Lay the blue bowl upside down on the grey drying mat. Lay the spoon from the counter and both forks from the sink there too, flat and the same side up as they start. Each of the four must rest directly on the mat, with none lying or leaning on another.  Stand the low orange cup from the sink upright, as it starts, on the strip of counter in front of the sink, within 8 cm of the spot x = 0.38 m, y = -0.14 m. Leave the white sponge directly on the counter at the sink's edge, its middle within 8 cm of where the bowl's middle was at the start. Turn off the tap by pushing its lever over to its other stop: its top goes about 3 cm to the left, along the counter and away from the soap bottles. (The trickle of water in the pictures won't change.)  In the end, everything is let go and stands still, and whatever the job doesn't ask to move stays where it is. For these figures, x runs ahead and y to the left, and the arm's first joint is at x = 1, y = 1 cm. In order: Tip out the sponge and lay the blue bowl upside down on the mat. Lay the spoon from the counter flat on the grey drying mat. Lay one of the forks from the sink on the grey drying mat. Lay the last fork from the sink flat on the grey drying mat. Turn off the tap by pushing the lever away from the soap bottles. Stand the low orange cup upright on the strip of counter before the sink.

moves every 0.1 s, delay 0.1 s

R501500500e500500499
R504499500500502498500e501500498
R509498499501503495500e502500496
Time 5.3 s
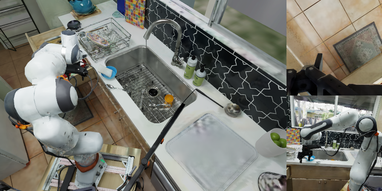C555 R389724438482598492402482500089e418624329

R516496499501506492500e504499492
R523494498503508488500e507499489
R528490498504511486500e509499484
R531487498506513484500e512499480
R534485497508514484500e515499477
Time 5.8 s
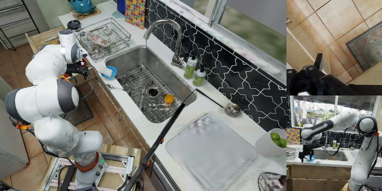C555 R397723439495600494401496509089e420623328

R536484497510515483500e519499476
R537484498512517484500e523500475
R536484500514517484500e527501476
R535485503516517486500e530502478
R533486505517517487500e533503480
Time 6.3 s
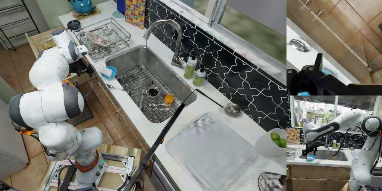C555 R409718440516599504405514527089e425623323

R530488507519517489500e536505483
R526490508520516492500e539506486
R522493510521515494500e541508489
R517497511521513496500e543509492
R512500512521512498500e543510496
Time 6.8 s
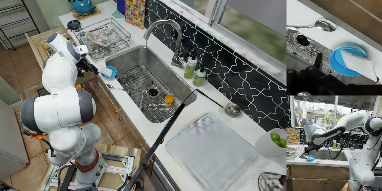C555 R422714446535591523417519552089e437625321

R507504513520510500500e543512500
R502506513519508502500e541512503
R499508513518506504500e540513505
R496510512516505505500e537513507
R493511511514504505500e535514508
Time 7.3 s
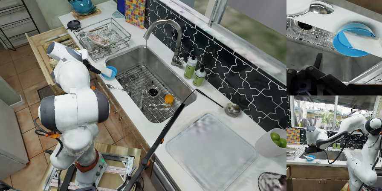C555 R425715451541583537423509564089e447627322

R491511509513503506500e531513509
R490510508511502506500e527512508
R492509506509501505500e523511506
R494506504506500505500e519509503
R495503502504499504500e515507501
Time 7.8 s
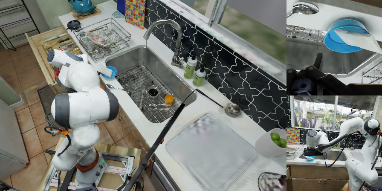C555 R423719455540579546426498568089e454630326

R497501501502499503500
R498500501502499503500
R498501501502499502500
hold
hold
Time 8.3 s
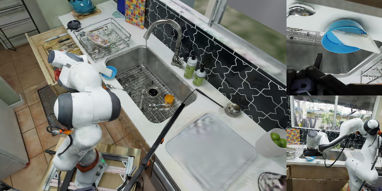C555 R422719455539579548426496568089e455631326

hold
hold
hold
hold
hold
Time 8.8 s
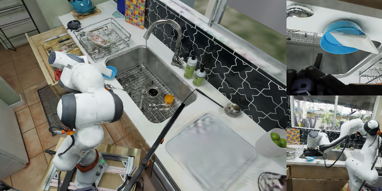C555 R422719455537579549426494567089e457632326

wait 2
R503502501501502499490
R505504501502503498490
R510509503506507496482
R514514504509511494491
R519520505512516491482
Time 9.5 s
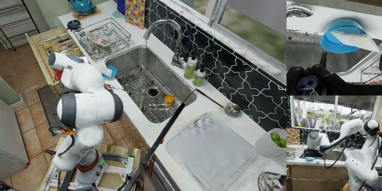C555 R422720455539577550428491569073e456631327

R523523505514519489491
R526525506515521488482
R529525507516522487491
R523517506511516489492
R522514507511516488490
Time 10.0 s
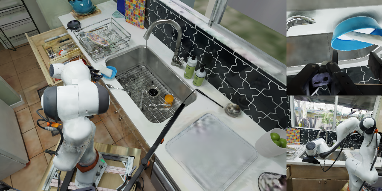C555 R429729456556564553443483581050e443627332

R520510508510515489490
R520508509511515489492
R516503509508511490500
R515502508507510490500
R513500507506509492500
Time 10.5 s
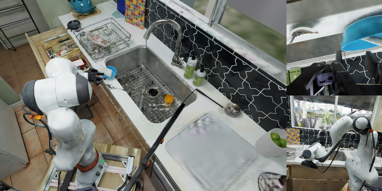C555 R434735457568553550455477586040e426625339

R513501506506509492500
R513501505506509493500
R512502504506510493500
R511503504505510493500
R509502503504509494500
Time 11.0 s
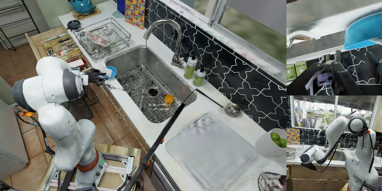C555 R437737458574546548460473588040e416626343

R506500503502507495500
R504499502501505496500
R503498501500504497500
R503498500500504498500
R502498499500504499500
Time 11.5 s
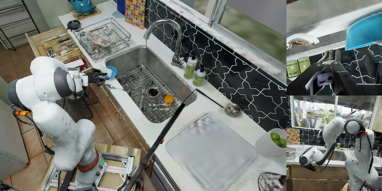C555 R438738459577543547462472588040e410627345

R502498500500503498500
R502498500
hold
hold
hold
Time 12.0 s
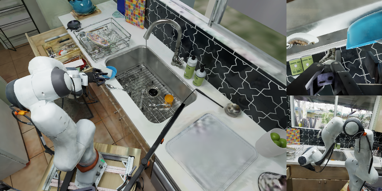C555 R439738459579542545464472589040e408628346

hold
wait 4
R502500500
R503501500499500501495
R505501500499500501495
R507502500499500501494
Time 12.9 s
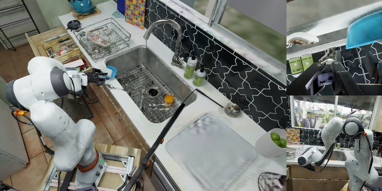C555 R439737459579541545464472589035e407628346

R509502501
R512506504
R515509506
R519513510
R520517514
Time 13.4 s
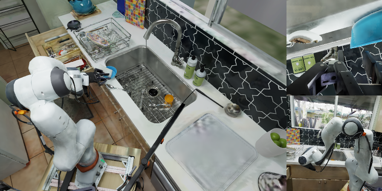C555 R442738459580542543466473590033e407628347

R516514514
R513512514501497500500
R510511513502497500500
R507509511502497501500
R505507510502497501500
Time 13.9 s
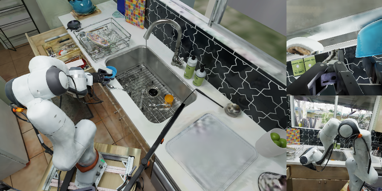C555 R447742461581542542466475591033e403630350

R503505509502497502467
R502504508502497502467
R502504507502497502469
R502505506502497502479
R502504504502498502489
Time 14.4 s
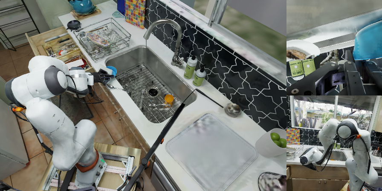C555 R447742463580542543465474590008e402631351

R502504502501499501495
R500504500501499501495
R500504500500500500495
R499503499
R499503498
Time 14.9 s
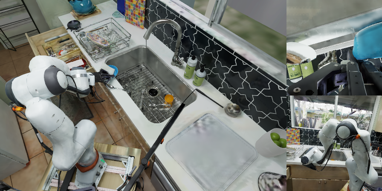C555 R448742464579542545464472589005e402631351

R499503498
R499503498
R495492496
R492481494
R492481493
R493482493
R497485492
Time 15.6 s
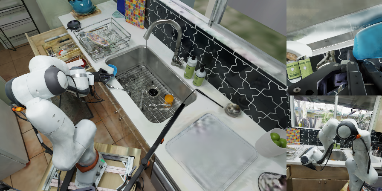C555 R447741464578542546464471589005e402631350

R500487491
R501488491
R500488492
R500489493
R500492494
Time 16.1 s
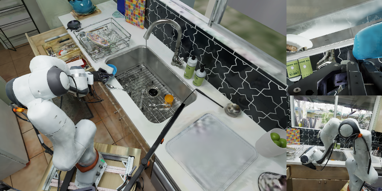C555 R446739463579542546463472589005e405630349

R501495496
R501498498
hold
hold
hold
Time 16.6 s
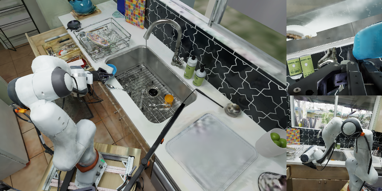C555 R446737462579542545464473589005e408628347

R500499501499501498495
R499498501498502496495
R497495500494506492495
R495492501491508487495
R492488504488510483495
R491487506487511480495
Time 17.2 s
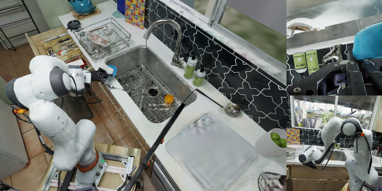C555 R446736459584541537468481593005e405629348

R491487508487511478495
R491488509487511477495
R492489510486510477495
R493490511486510477495
R494492513485508478495
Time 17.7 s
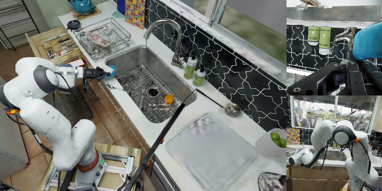C555 R443730458595525518480505598005e389637353

R495493515484506478495
R495495516483503478495
R494496516482502478495
R494497516482501479495
R493498517481500479495
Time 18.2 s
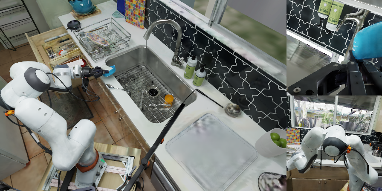C555 R441725459599503510490530595005e377647359

R492498519482500479495
R492499521482499479495
R491499523483498480495
R490501524483498480495
R490502524484498481495
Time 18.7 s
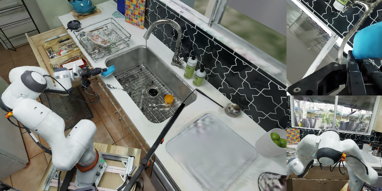C555 R438721462598483510501554584005e369657362

R489502525484498481495
R489502525484498481495
R488503525483498481495
R491503520483498482495
R493503516484497482495
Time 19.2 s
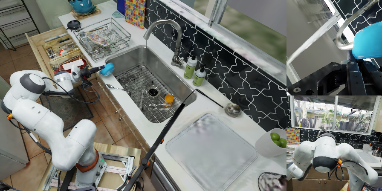C555 R434719466593466516513568572005e365663364

R501501503484497483495
R507499492485497484495
R515496479485498485495
R518492473486498486495
R515494478489498491495
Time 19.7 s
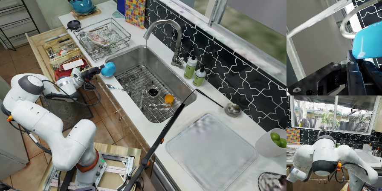C555 R436715462585452522527575560005e363664363

R524484474490503494495
R532473469491508496495
R528477477493507498495
R520488488495503500495
R509499497496500501495
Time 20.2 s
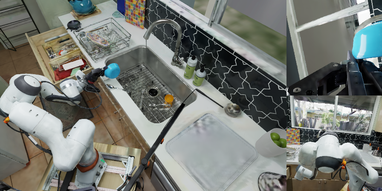C555 R445707452584448517538577551005e364659359

R502503502497498500495
R499504504498497500495
R499504505498497500495
R500504504498497500495
R501504503
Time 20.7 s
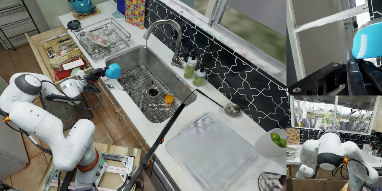C555 R445707452583448519538578550005e366657358

R502504502
R502503502
R503503502
R505503501500501502495
R507504499499503503495
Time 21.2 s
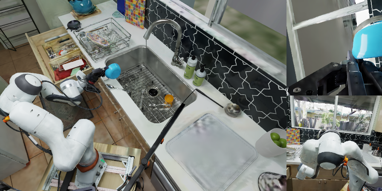C555 R445707452583448521537579549005e367656358

R512505496496506506495
R516506492493509509495
R521507487489514512495
R526508483486517515495
R528509480485520517495
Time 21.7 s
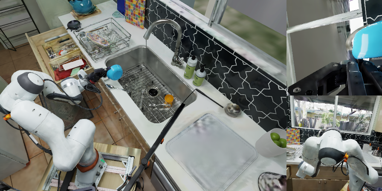C555 R449708451587454518536584541005e370653358

R530510479485521518495
R530510478484521518495
R529511479484521518495
R528511480484520518495
R527511480484520518495
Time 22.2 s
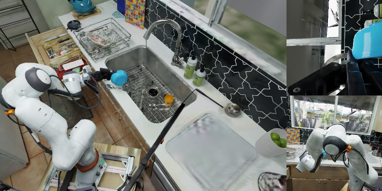C555 R460710444596473503527595517005e380644358

R526510482485520518495
R525510483485520517495
R524510484485520517495
R523510484485520517495
R523510485485520517495
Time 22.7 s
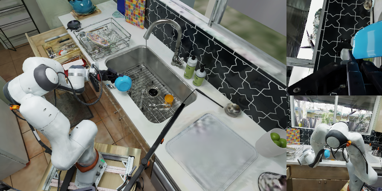C555 R472713435598491481507599491005e389640360

R522510486485520517495
R522510487485519517495
R521510487485519517495
R520511488485519516495
R520511488485519516495
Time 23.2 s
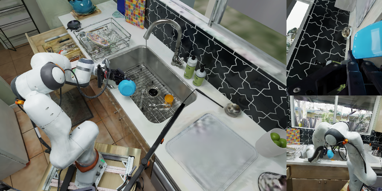C555 R482715428591505459483595474005e395640364

R519511488485519515495
R519510488484519513495
R522510484485517511495
R524510480485516510495
R516509485489512507495
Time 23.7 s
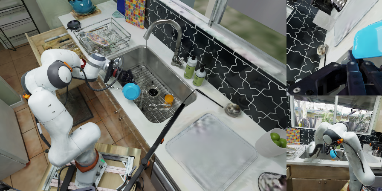C555 R493717422581512442461585465005e400641369

R517508483491509505495
R518508481492507505495
R522509477492507505495
R527510472493506505495
R531511470493505505495
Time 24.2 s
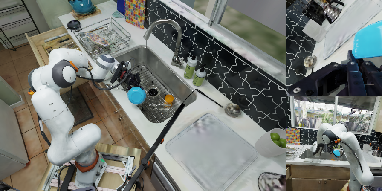C555 R502718413573512433451578461005e404643372

R534511470494504506495
R526508480495502504495
R526507480496501504495
R527507479496501505495
R531507475495501506495
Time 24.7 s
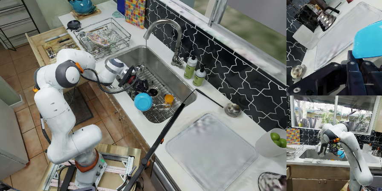C555 R514721401568511428444572459005e410642373

R526506480496501505495
R528506478497501505495
R529506478496501505495
R532506474496501506495
R526505480497501505495
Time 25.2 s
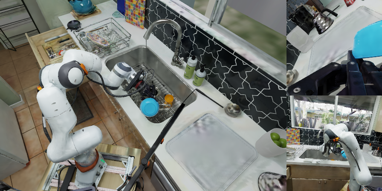C555 R525723391565511425439566457005e414642374

R528505479497501505495
R529505478496501505495
R533506475495502505495
R527505480496501504495
R530504479496502504495
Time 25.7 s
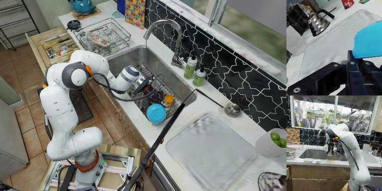C555 R534724382562513423434561456005e419642374

R532504479495501504495
R536505476494502504495
R530504481495501503495
R532504480494501502495
R534503480494501502495
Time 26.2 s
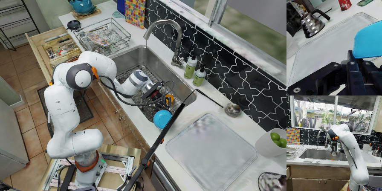C555 R545726370558514420428554457005e426643375

R538503477493501503495
R532502483494501502495
R534501482495501501495
R535501481495500501495
R539502477495500501495
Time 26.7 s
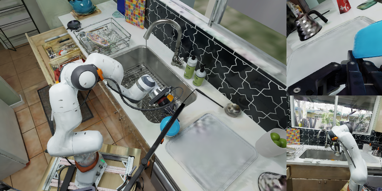C555 R555728360556514418424549457005e431645376

R533501482495500500495
R533502480496500500495
R534502479496499499495
R537503475496498499495
R532501480496499499495
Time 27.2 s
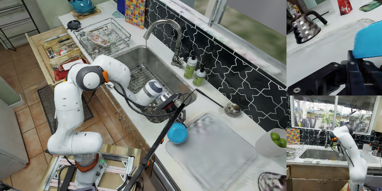C555 R563729351555513417423547457005e437647377

R532505478497499498495
R532507479497499498495
R533509479497498498495
R529507484497498497495
R525509488497498497495
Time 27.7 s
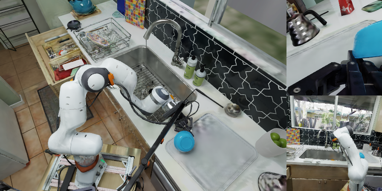C555 R572732340554514417422545457005e443650378

R522511493498498496495
R519512496498498496495
R518512497498499496495
R517511498498499497495
R516510500498499497495
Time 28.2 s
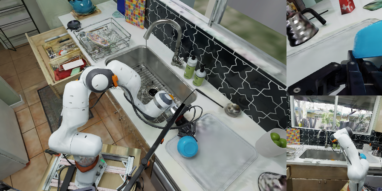C555 R576736335554513417422545456005e447653380

R516510500498498497495
R515510500498498497495
R515510500498498497495
R514508501498499496495
R513506502499499496495
